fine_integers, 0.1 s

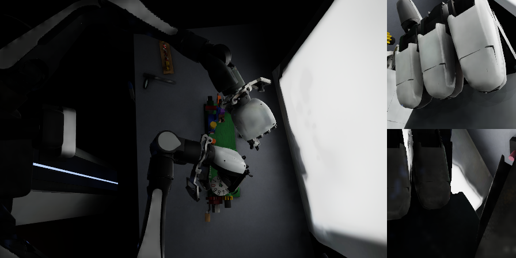R 444 -106 183, 3 -26 -97, -100 7 -4, 58, tips 31 114 71, 34 30 78, 22 72 5, 35 72 -11, 50 70 -24. L 542 54 233, -21 -12 -97, 41 -91 2, 92, tips 28 -133 75, 33 -13 79, 19 -71 12, 34 -70 -2, 41 -78 -26. Camera 358 -130 866, 3 29 -96, 99 -11 0
44392,-10567,18288,20210,-21726,3116,5784,3079,11382,7104,3429,3020,7787,2191,7215,464,3498,7226,-1072,5050,6968,-2374,54249,5434,23317,29841,6310,-3482,9240,2771,-13264,7522,3321,-1250,7894,1937,-7058,1190,3431,-7012,-227,4105,-7800,-2628

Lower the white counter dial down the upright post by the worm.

44360,-10532,17610,20283,-21641,3081,1449,3075,11401,7104,3427,3006,7789,2190,7215,462,3498,7226,-1073,5049,6968,-2375,54238,5431,23312,29845,6305,-3486,9381,2778,-13232,7528,3329,-1280,7893,1936,-7058,1189,3430,-7012,-228,4101,-7798,-2632
